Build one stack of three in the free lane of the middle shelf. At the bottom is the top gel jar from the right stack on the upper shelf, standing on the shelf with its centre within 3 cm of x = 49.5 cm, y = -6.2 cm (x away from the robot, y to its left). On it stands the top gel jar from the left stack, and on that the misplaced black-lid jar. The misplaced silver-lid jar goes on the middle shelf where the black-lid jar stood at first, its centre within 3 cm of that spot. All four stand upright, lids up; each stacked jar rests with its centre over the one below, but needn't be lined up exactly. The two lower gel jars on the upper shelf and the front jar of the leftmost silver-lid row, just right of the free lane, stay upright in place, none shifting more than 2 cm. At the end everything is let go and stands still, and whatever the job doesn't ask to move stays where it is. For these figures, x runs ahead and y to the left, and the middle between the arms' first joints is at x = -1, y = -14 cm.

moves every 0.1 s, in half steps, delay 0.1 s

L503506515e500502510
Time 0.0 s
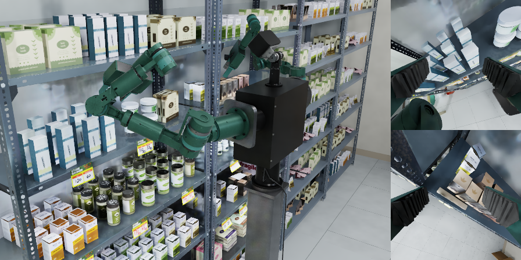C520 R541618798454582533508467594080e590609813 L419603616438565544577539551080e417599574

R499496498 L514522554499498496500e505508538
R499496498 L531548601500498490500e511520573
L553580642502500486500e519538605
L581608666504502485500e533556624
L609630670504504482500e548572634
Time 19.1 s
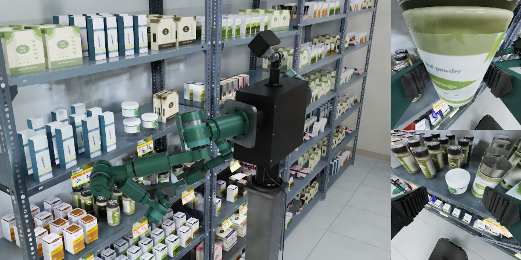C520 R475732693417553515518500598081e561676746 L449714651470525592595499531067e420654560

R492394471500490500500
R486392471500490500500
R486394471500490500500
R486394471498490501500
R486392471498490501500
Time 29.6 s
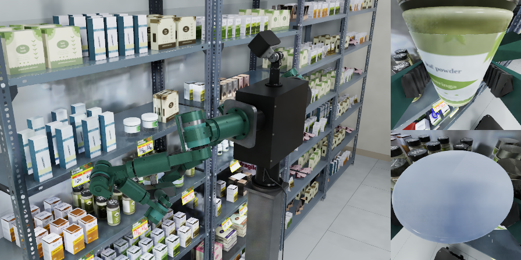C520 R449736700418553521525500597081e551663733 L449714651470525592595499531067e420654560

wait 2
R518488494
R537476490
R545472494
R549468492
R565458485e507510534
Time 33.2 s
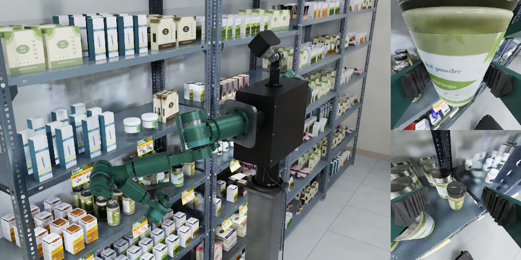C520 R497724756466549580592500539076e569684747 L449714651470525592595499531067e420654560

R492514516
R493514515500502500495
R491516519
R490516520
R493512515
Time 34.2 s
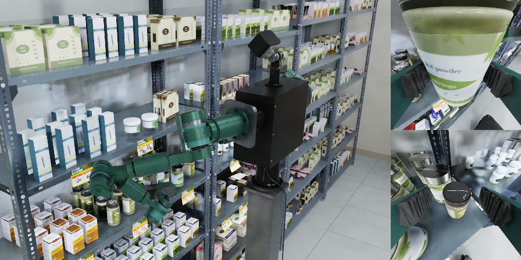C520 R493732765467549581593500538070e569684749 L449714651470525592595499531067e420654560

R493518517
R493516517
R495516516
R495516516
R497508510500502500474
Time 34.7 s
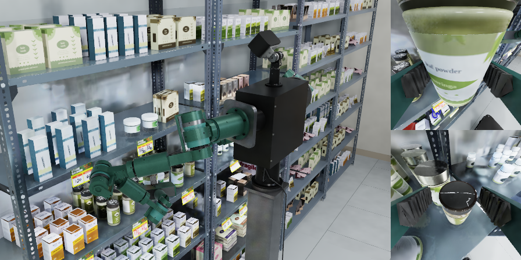C520 R491736770467549581593500538070e569684749 L449714651470525592595499531067e420654560

R500502503500502500474
R500500500498500501483
R499500498498500501488
R500500500500500500488
R500500500500500500488
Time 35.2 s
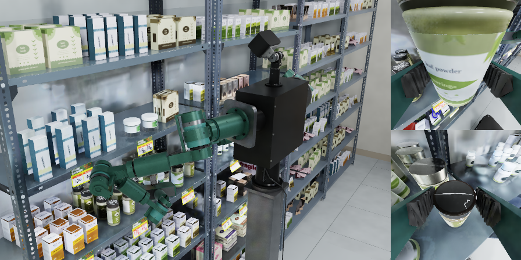C520 R491738770468550581593500537057e569684750 L449714651470525592595499531067e420654560

R500480497
R500458497
R512450479500496500490
R521446460500490500490
R527452446500488500490
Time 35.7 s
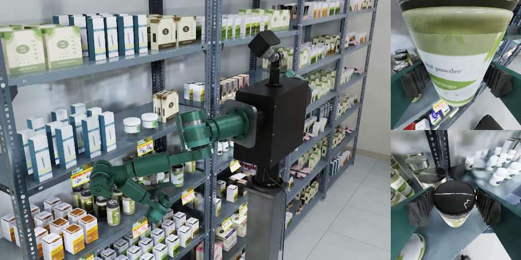C520 R493730767467550580592500539057e569683752 L449714651470525592595499531067e420654560

R530454439500486500490
R530456436500484500490
R527456436500484500490
R508450430500482500490
R488446425500480500490
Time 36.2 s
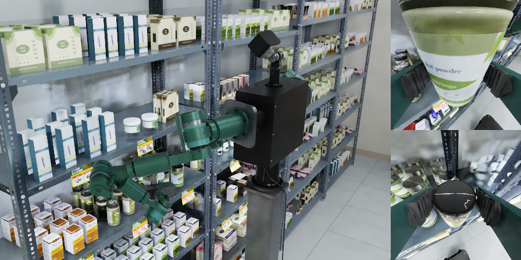C520 R500717750456550574586499551057e569683752 L449714651470525592595499531067e420654560

R468442422500478500490
R456442426500478500490
R453444425501478502490
R451444422500478503490
R463456438498482501490
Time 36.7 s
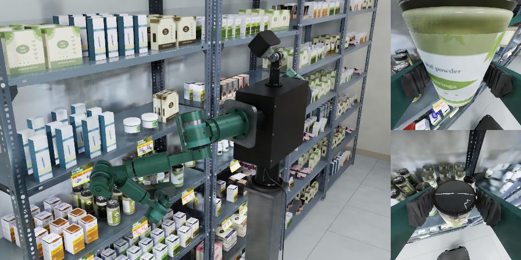C520 R490702730442550564574500568057e562678744 L449714651470525592595499531067e420654560

R473464456500486500490
R486482478500494500490
R496496495
hold
hold
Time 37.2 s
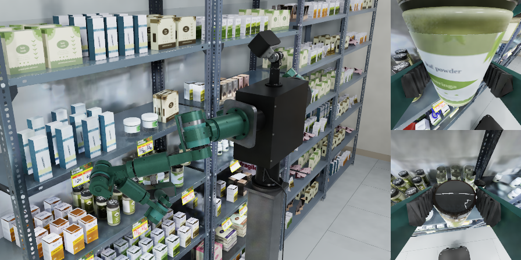C520 R486697722437550559568500573057e557672740 L449714651470525592595499531067e420654560

hold
R473498470500488500490e488484497
R421496409502466499490e460446482
R395498369500456500490e446418470
R420494393498466501490e457430472
R469498458500486500490e483470490
R494498492
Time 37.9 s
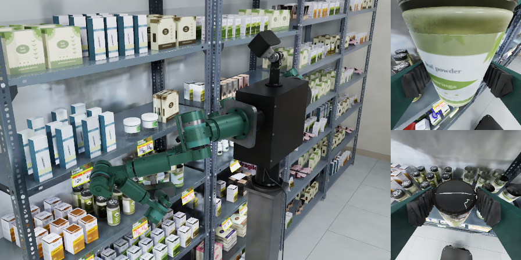C520 R468696700424551540546500589057e549661735 L449714651470525592595499531067e420654560

hold
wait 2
R489500495
R479502488
R475502486
R482500489
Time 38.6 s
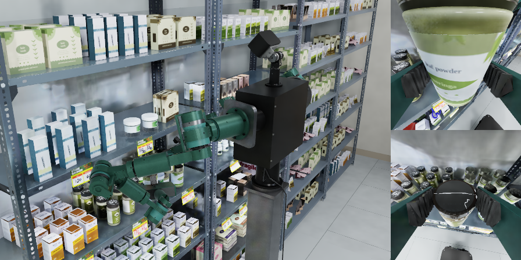C520 R465697699424551540547500588057e549659733 L449714651470525592595499531067e420654560

R481502491
R477506492 Le501502484
R475506493 Le503504483
R474506499
R475506506
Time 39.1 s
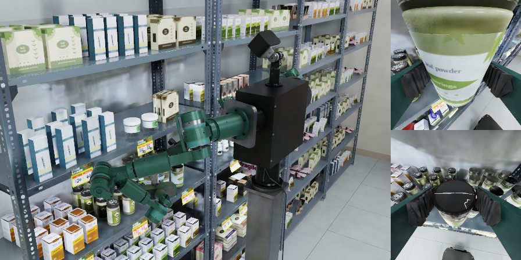C520 R459698697424551540547500589057e548658729 L450714651471525592595499530067e420655559

R485504506
R486504505
R481506509
R481506509 Le503504483
R483508510 Le503504480
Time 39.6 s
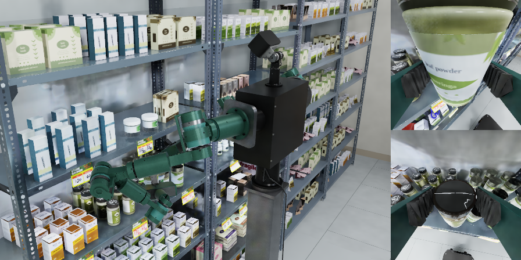C520 R454700699424551540547500588057e548657728 L450714651471525592595499530067e420655558

R486508508
R489508505
R495506504500500500524
R498502501500500500524
R500500500500500500517
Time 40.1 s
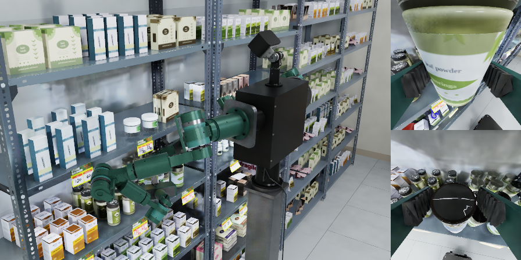C520 R450700701423550540546500589069e547656728 L450714651471525592595499530067e421655557

R500500500500500500506
hold
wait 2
R511498495
R522494489
R523492488
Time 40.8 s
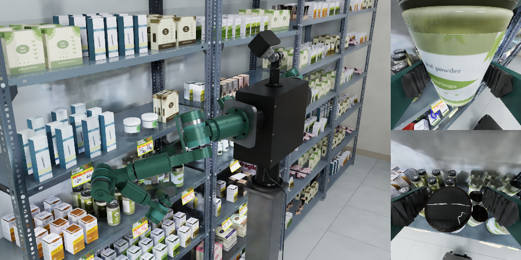C520 R452700700423550540546500589080e548657728 L450714651471525592595499530067e421655556

R523492488e506514498
R514496492e506514498 Le503504483
R513496493500496500500 Le503504480
R520490490499494498500
R523490491499494498500
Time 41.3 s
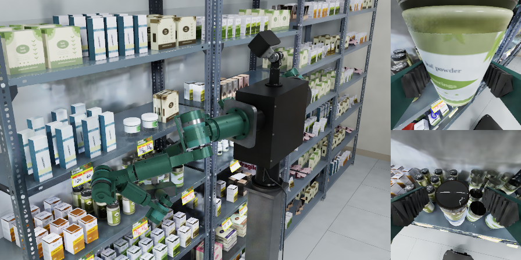C520 R457698697422550538545501589080e549659729 L450714651471525592595499530067e421656554

R522490489500492500500
R519490489502492499500
R521484488500480497500 L513490511500510500490
R524476485499468496500 L524480520500518500490
R523474491498464494500 L525476524500518500490e493480483
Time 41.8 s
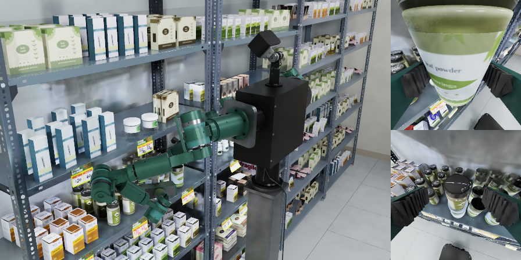C520 R463695693419552527532500595080e549659737 L452713652475525594597499525067e421654554

R523474491499464496500 L526478523500518500490e495484484
R523474491499464496500 L527476520501518502490
R522476489499464496500 L525476521500518500490
R522472489499464496500 L526476523500518500490
R522474489501464494500 L526476523501518502490
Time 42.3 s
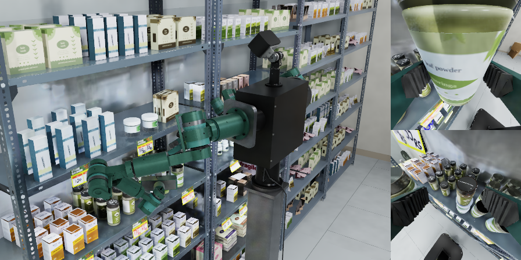C520 R470688689417556498497500600080e550655757 L459707658492525596600500508067e418648552

R522474489501464494500 L526476523500518500490
R522474489501464494500 L525478521500518500490e497484492
R523472488501464494500 L526476523500518500490e497486492
R523472488500464497500 L528476522500518500490
R523472488500464497500 L528476522501518502490
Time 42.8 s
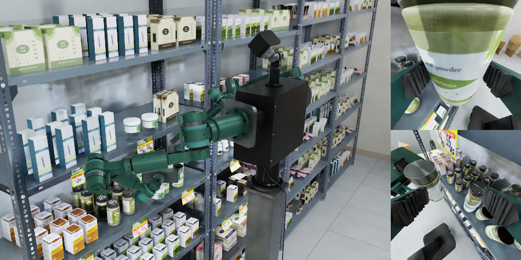C520 R476681685426561470462500593080e553645773 L467701664509525596600499491067e417643552

R523476488501464494500 L527476520501518502490
R522474489502464496500 L526476523500518500490
R525474487504466495500 L525476521500518500490
R519478491502474496500 L520480518500514500490e500492503
R516482491500480497500 L515486514501510502490e500498500
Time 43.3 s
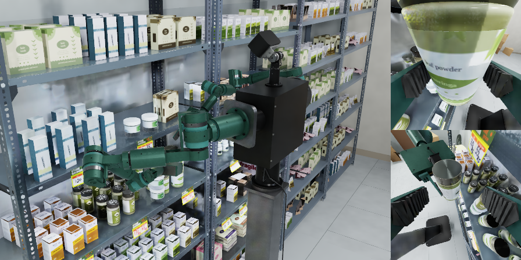C520 R483674681443564449433500575080e555636782 L473695669524525594597499476067e415637555

R508492497502490499500 L509494506500506500490
hold
hold
hold
hold
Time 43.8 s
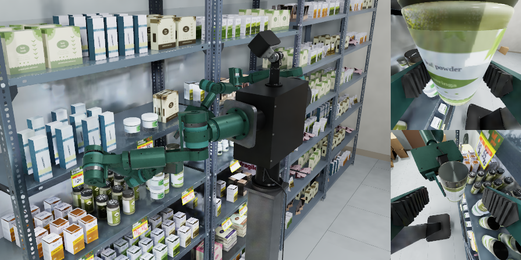C520 R484673680447565445428500570080e555634782 L475694670527525593596499472067e415637555

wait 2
R493502490
R486504481
R485504479
R485504479
R485506479
R490504483 Le503512488
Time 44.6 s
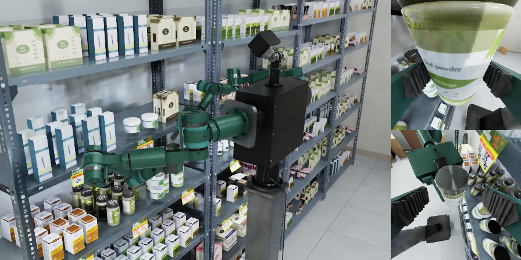C520 R480673676446565446429500570080e553635778 L475694670527525593596499472067e415637555

R488504484 Le504514485
R484506482
R486506481
R485506483
R485506483
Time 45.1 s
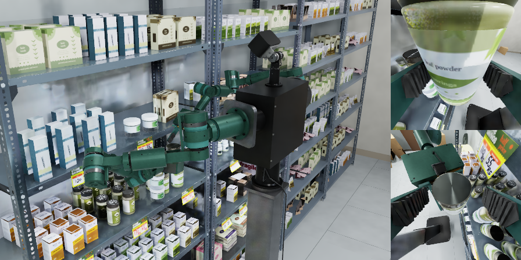C520 R476675672446565446429500570080e550636773 L475694670528525593596499471067e416639554

R485506483
R485506483
R485506483 Le505512486
R493502490500498500473 Le503512488
R500500497500498500473
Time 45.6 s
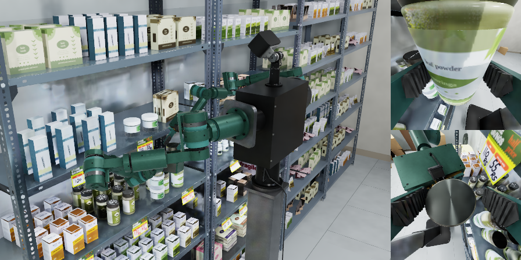C520 R472676668447565446429500570076e548637768 L475693671528525593596499471067e416640553

R500500500500500500482
R500500500500500500488
R502500499500500500489
R500500500500500500489
L500500500500500500514
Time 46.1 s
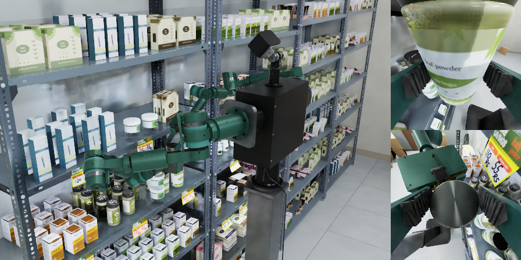C520 R473676667447565445428500569066e548637768 L475693671528525593596499472067e416640553

L500500500500500500514
L500500500500500500509
hold
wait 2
R505490514500504500490 L498490494
R508480529500508500490 L496480491500502500500
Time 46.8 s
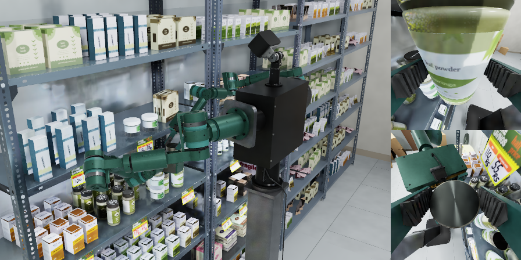C520 R473676668447565446429500570066e548637769 L475693670527525593596499472080e416640552

R511474539500510500490 L495472489500504500500
R512470543500510500490 L496470488
R511474539500510500490 L496472488501504502500
R507478534500508500490 L497478490
R504488519 L496488495
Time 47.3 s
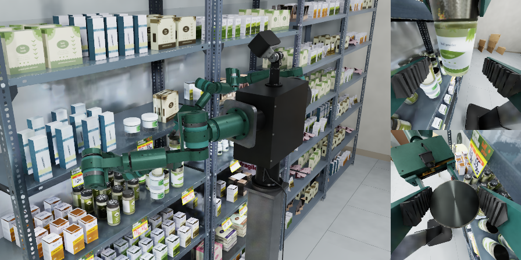C520 R476670677443565451435501576066e551633775 L474687667530524592595500469080e416636547

R501496504
hold
hold
R504508502502502499490e500506500
R515526507505508496490e502520496
R527548513507514493490e501536492
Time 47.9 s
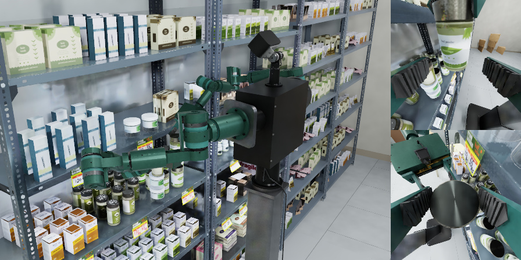C520 R476670680441566453438500578066e552633777 L474686667530524592595500469080e416635545

R535564524509520489490e503552488
R537566535510528490490e507564483
R536560543509534491490e509570479
R535548551505542496490e514574475
R533536560500550500490e518574474
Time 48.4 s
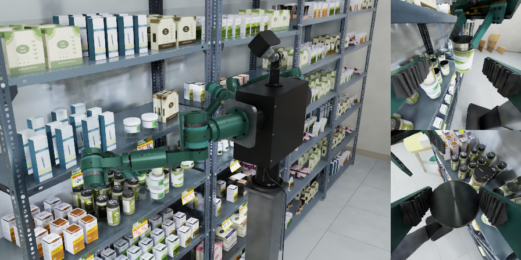C520 R485685689437574475460498592066e553647772 L474686667530524592595500469080e416635545

R532524561496550501490e520568473
R529512560492550503490e521562475
R528506552491546504490e520552476
R522502541491534504490e515538484
R515500524494520502490e511524492
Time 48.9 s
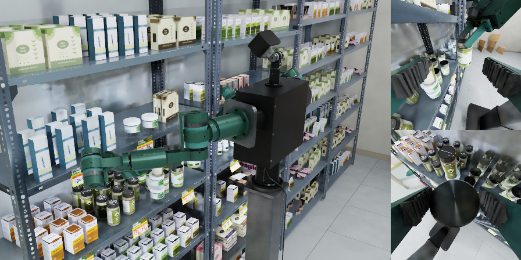C520 R493689704430571500504503600066e558663766 L474686667530524592595500469080e416635545

R507502510498508501490e505510496
hold
hold
hold
hold
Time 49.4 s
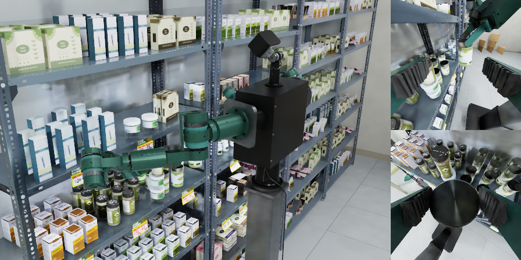C520 R495690706430571503510505599066e559666765 L474686667530524592595500469080e416635545

R496510508499506498490e500502497
R486534532498526494490e503508490
R481562563499548491490e503516480
R486584587501564492490e507524475
R498596603505574494490e510528470
R513592609509576499490e511530467
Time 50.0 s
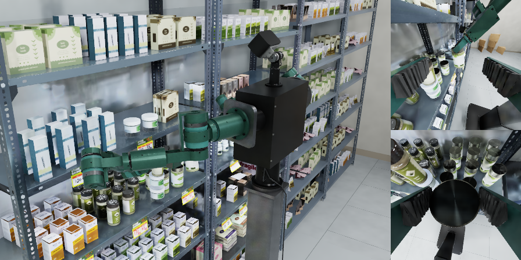C520 R491704722440574530549505587066e560670761 L474686667530524592595500469080e416635545

R525580606515572504490e511528467
R534562591517560507490e510524470
R532542568516544508490e509518479
R521524539512526506490e504510485
R508508514506510501490e500504493
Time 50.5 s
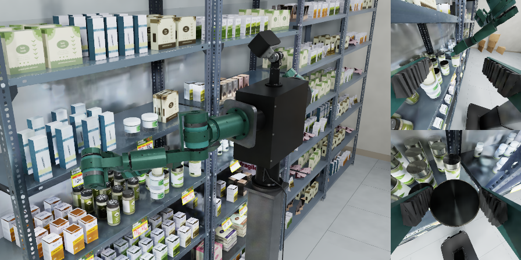C520 R499721745464565566588500548066e563676754 L474686667530524592595500469080e416635545

hold
hold
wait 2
R497506510
R492510520500504500490
R490512524500506500490
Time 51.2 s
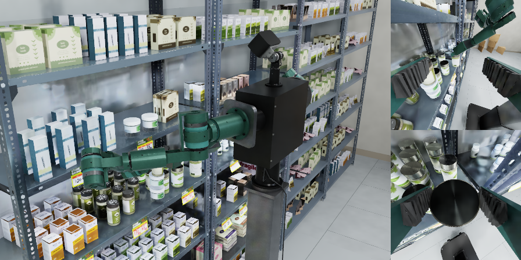C520 R499722747465564568589500546066e563676753 L474686667530524592595500469080e416635545

R493508515
R493508515500504500490
R491512521500506500490
R490512524500506500490
R491508519
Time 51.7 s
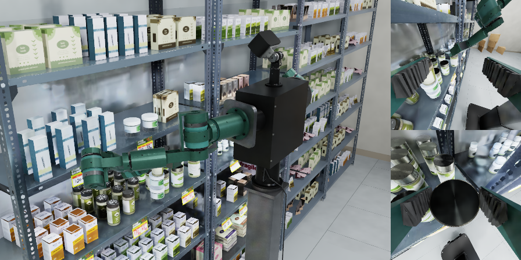C520 R497725752469564570591499541066e563676753 L474686667530524592595500469080e416635545

R491508519500504500490
R491512521500506500490
R489512523498506501490
R491508519498506501490
R493508517
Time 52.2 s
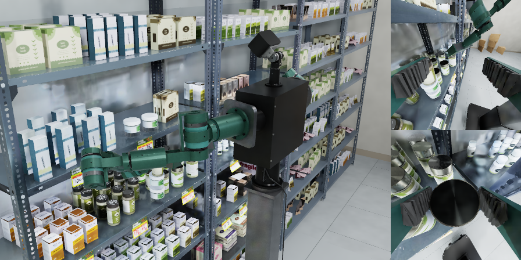C520 R494728758472565571593500537066e563676754 L474686667530524592595500469080e416635545

R491512521500504500490
R489512523500506500490
R491508519
R493510517500504500490
R492516520500506500490
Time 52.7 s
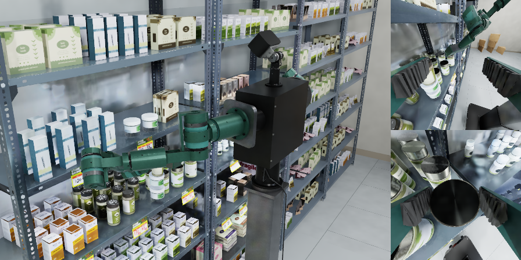C520 R492731763475565572594499533066e562675754 L474686667530524592595500469080e416635545

R491516521500506500490
R494518512
R498520504
R498512501500502500514
R500502500500502500512
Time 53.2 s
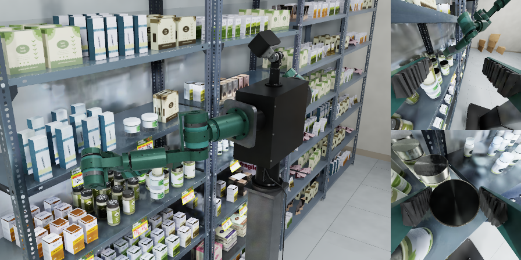C520 R490735767477564573595500530068e562675754 L474686667530524592595500469080e416635545

R499500498500500500507
R500500500
hold
hold
R505484484
R510468470
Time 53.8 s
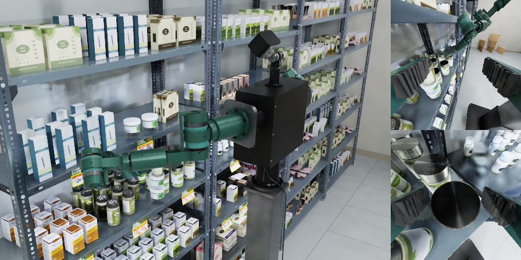C520 R491734767478564573595500530077e561675752 L474686667530524592595500469080e416635545

R516456454
R521448440
R524440424
R526438417
R520448429
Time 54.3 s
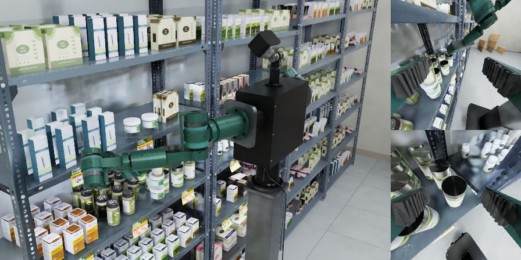C520 R496722751478565573596499529077e559674747 L474686667530524592595500469080e416635545

R514462448
R508480474
R503494493
hold
hold
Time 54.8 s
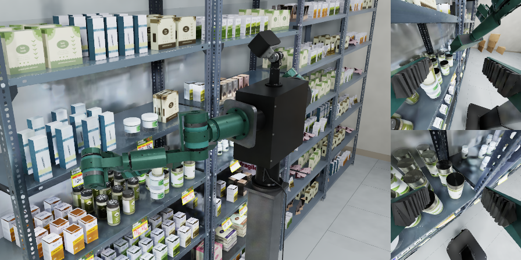C520 R499715741478565573595500530077e557672741 L474686667530524592595500469080e416635545

hold
hold
hold
hold
hold
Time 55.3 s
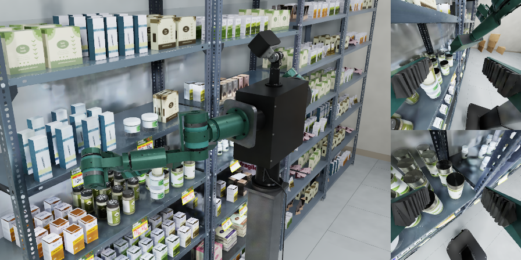C520 R499715741478565573595500530077e557672741 L474686667530524592595500469080e416635545

hold
hold
hold
hold
hold
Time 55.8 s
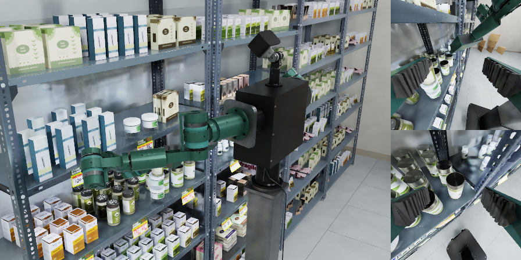C520 R499715741478565573595499530077e557672741 L474686667530524592595500469080e416635545

done
